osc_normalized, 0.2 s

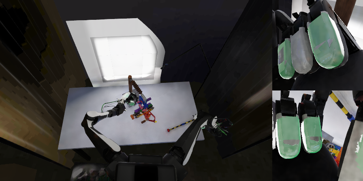R 347 -480 30, -14 31 -94, -91 -41 0, 32, tips 44 106 74, 49 48 79, 24 79 11, 36 79 -5, 51 78 -21. L 513 55 115, 12 -97 -19, 99 13 -4, 28, tips 21 -102 68, 22 -46 71, 16 -78 7, 32 -76 -5, 50 -74 -17. Camera -192 45 1306, 56 2 -83, 3 -100 0

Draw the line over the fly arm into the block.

[0.018, 0.044, 0.010, 0.088, 0.039, -0.013, 0.37, 0.000, 0.000, 0.000, 0.000, 0.000, 0.000, 0.000, 0.000, 0.000, 0.000, 0.000, 0.000, 0.000, 0.000, 0.000, -0.004, -0.007, 0.000, 0.012, -0.002, -0.003, 0.21, 0.000, 0.000, 0.000, 0.000, 0.000, 0.000, 0.000, 0.000, 0.000, 0.000, 0.000, 0.000, 0.000, 0.000, 0.000]
